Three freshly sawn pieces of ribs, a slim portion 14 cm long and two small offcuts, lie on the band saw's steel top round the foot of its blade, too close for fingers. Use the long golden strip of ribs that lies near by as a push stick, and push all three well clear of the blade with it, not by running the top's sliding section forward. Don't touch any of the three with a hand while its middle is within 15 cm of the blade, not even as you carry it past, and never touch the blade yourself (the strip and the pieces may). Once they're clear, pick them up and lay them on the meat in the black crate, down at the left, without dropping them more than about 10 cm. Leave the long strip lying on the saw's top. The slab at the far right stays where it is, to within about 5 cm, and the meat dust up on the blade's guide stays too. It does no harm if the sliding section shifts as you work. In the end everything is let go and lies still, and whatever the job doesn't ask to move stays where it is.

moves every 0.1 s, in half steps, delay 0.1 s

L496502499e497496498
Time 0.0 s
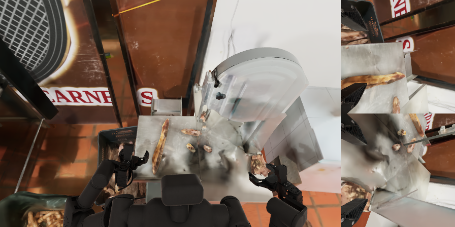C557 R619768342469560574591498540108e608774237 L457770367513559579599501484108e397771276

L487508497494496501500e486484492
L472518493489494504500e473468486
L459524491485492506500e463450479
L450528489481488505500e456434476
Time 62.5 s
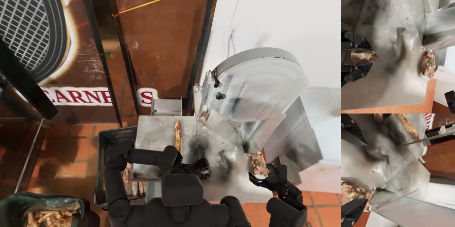C557 R619768342469560574591498540108e608774237 L557793340568571521530500405029e435749340

L486486492499496502490
L488488493
L489488494502498501490
L489488494
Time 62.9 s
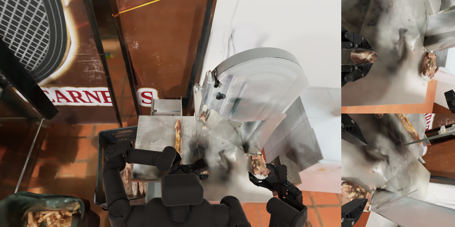C557 R619768342469560574591498540108e608774237 L555791338566572522532500405029e433748340

L491486493500498500490
L491488495
L492490497500498500490
L492492497
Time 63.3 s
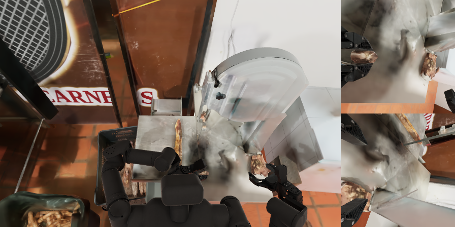C557 R619768342469560574591498540108e608774237 L553790337565572523534500406029e433748340

L494492495502498501490
L492492497
L495492496
L495492496499500502490
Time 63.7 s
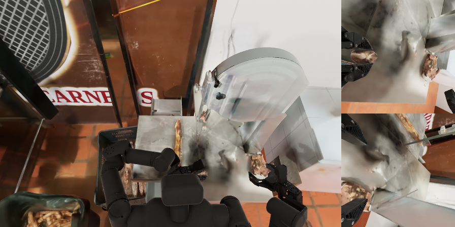C557 R619768342469560574591498540108e608774237 L551790337564573524535500406029e432747340

L497492498
L497492500
L497494498
L497494498
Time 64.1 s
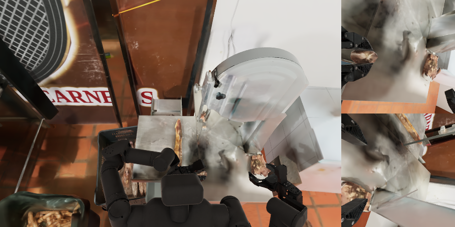C557 R619768342469560574591498540108e608774237 L550789336564573523535500406029e432747340

L497492498500498500490
L494492498
L495492496
L496494499
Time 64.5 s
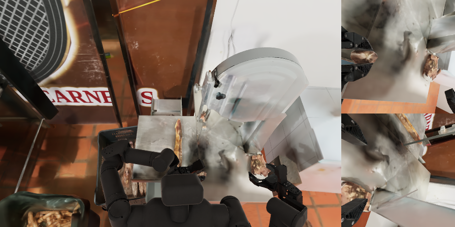C557 R619768342469560574591498540108e608774237 L549788335563574524536500407029e431746340

L497492498
L497492498500498500490
L498494499
L500496500
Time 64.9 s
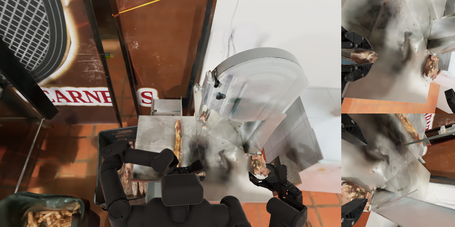C557 R619768342469560574591498540108e608774237 L549788335563574524537499407029e430746340

hold
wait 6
L491500511499496502490e496496499
L470500542495482504490e475494493
L437500588490464503490e449492481
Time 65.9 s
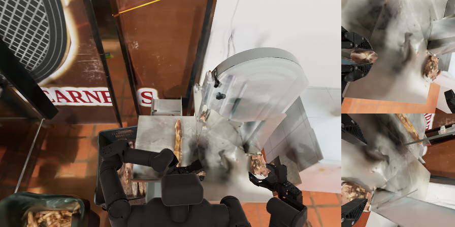C557 R619768342469560574591498540108e608774237 L544787341560575527544497410029e425745338

L401500623485448503490e425488467
L363498647481434505490e409484454
L327494654479424504490e400478440
L289488650478416503490e394472425
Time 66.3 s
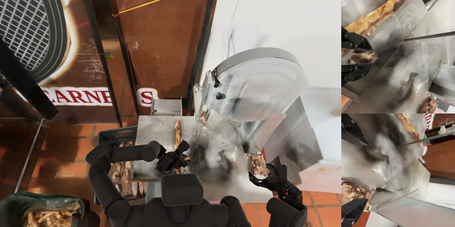C557 R619768342469560574591498540108e608774237 L520787365544581539576489436029e411741330

L261482631478412503490e398466413
L248472603479412501490e407462405
L244466572481414498490e417460398
L256460540484420498490e432458399
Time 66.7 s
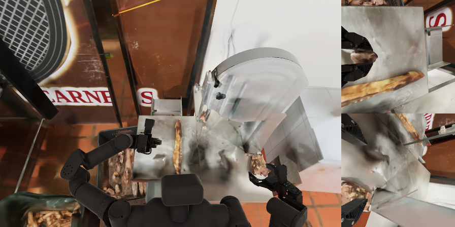C557 R619768342469560574591498540108e608774237 L470781387517588544599483496028e393734312

L282458513487430497490e449460407
L320460497490444497490e463466421
L366468490492458497490e477474442
L422480490494474498490e487484465
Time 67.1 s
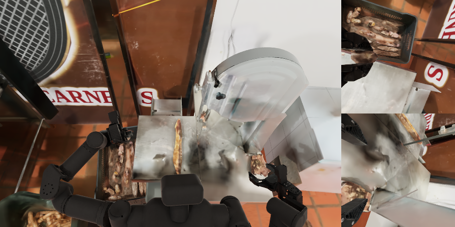C557 R619768342469560574591498540108e608774237 L432773388501591540591482538028e384728297

L469494494497490500490e497494488
L493500499
hold
hold
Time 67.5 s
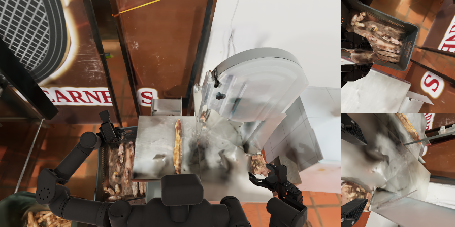C557 R619768342469560574591498540108e608774237 L428772387499592539589483542028e383726294

hold
L498510506498498499490e500504503
L496534522496492495490e505512514
L492570539495484491490e509526525
L485612552493474487490e516540535
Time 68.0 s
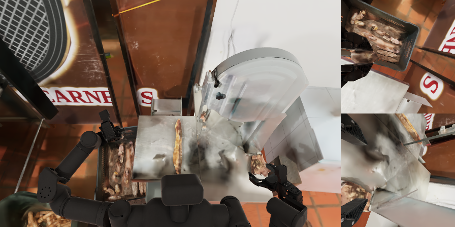C557 R619768342469560574591498540108e608774237 L427778392500592539586480547028e384730297

L477654558488468486490e522556540
L465694551486464489490e531570545
L455728536486460495490e538582540
L443754509486458502490e545592530
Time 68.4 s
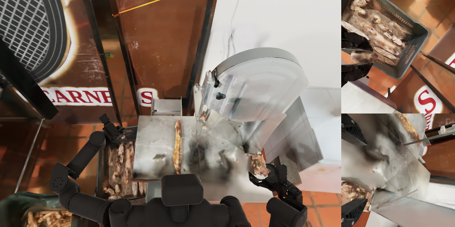C557 R619768342469560574591498540108e608774237 L420813405498594534569477569028e390742304

L437772474488462509490e552602521
L430776437489468517490e556606506
L427764402489474524490e563606494
L431742377489482527490e565602482
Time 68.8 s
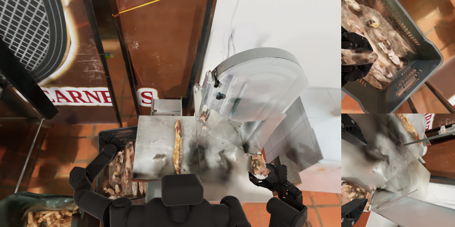C557 R619768342469560574591498540108e608774237 L405865397480594527552487584028e401762306

L437708362491490528490e565592472
L447670360493498528490e561580464
L461634368495504526490e555568462
L475600386496506522490e548552464
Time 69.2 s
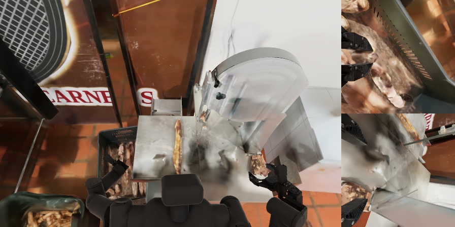C557 R619768342469560574591498540108e608774237 L394901372461589523551500586028e412778301

L485568415498506516490e538538471
L492538448498504509490e522522482
L496516476e507508491
L499504494
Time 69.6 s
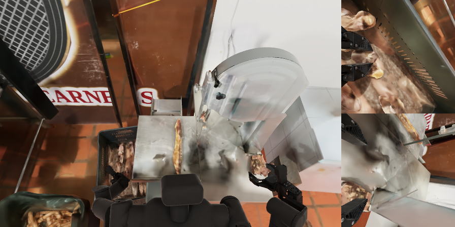C557 R619768342469560574591498540108e608774237 L391910361455586523553505584028e418784297

hold
hold
hold
L502500501500502500540
L502500501500502500540
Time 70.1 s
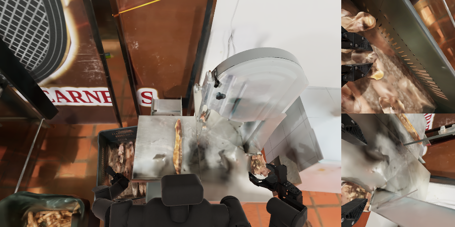C557 R619768342469560574591498540108e608774237 L391910361455586524554505584032e418784297

L502500501500500500535
L500500500500500500517
L500500500500500500505
hold
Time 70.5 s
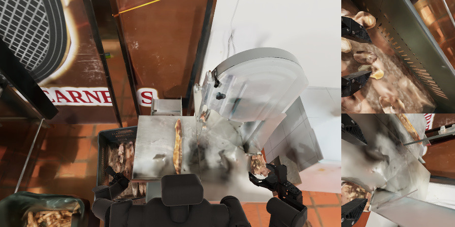C557 R619768342469560574591498540108e608774237 L391910361455586524554505584067e417783297

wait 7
L503492510500498497500e495496504
L509470540500496490500e481482515
L517436582501492483500e464462530
L529392622503492477500e450444542
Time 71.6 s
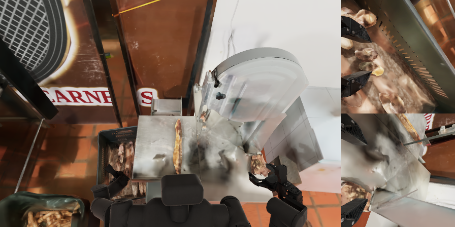C557 R619768342469560574591498540108e608774237 L394905367460589521551503586067e414779299

L548352644505496471500e441426543
L561316646507502468500e435414538
L568286637508510471500e435406528
L572270612508518473500e440404519
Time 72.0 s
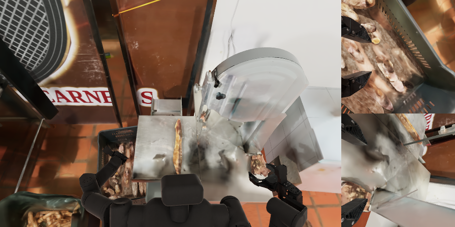C557 R619768342469560574591498540108e608774237 L406871392480596521551491586067e402764305

L568272586510524480500e447410507
L553298552510524487500e457422497
L542342528507522491500e468440493
L525402514505514496500e482464494
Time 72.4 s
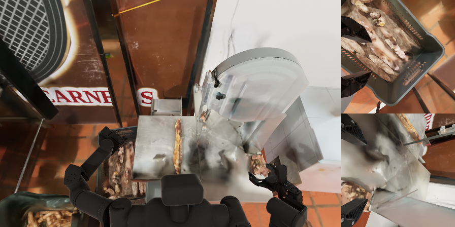C557 R619768342469560574591498540108e608774237 L418830403496596528563480575067e393749307

L508458506503506500500e492486497
L504490501
hold
hold
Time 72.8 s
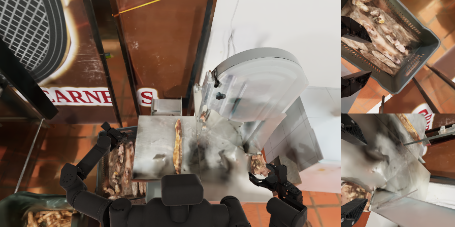C557 R619768342469560574591498540108e608774237 L419827404497596529564480574067e392747306

hold
hold
hold
hold
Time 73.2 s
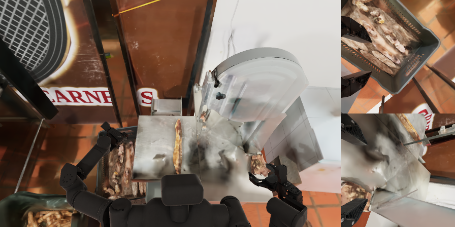C557 R619768342469560574591498540108e608774237 L419826404496596529564480574067e392747306

hold
hold
hold
hold
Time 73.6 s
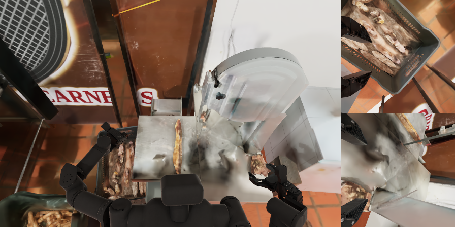C557 R619768342469560574591498540108e608774237 L419826404496596529564480574067e392747306

hold
hold
hold
hold
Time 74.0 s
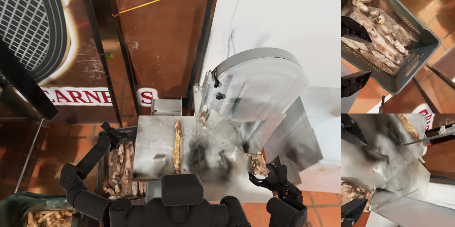C557 R619768342469560574591498540108e608774237 L419826404496596529564480574067e392747306

done
